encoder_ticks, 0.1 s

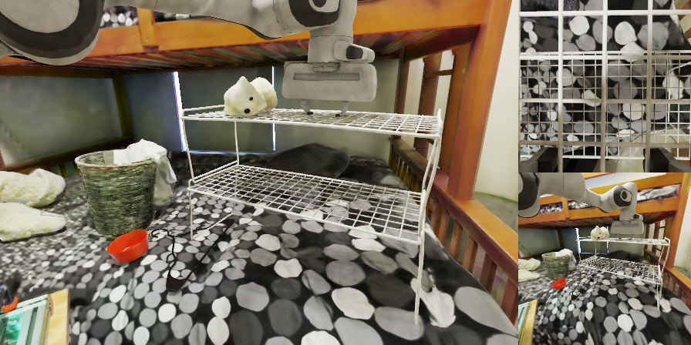R joints -2 31 2 -64 1 92 18, 702 3 424, -4 4 -100, 45 -89 -6, 57. Camera 251 -450 491, 50 82 -30, 85 -53 -4
2025,2398,2076,1322,2061,3099,2256,57

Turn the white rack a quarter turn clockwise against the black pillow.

2028,2366,2077,1338,2109,3057,2398,46
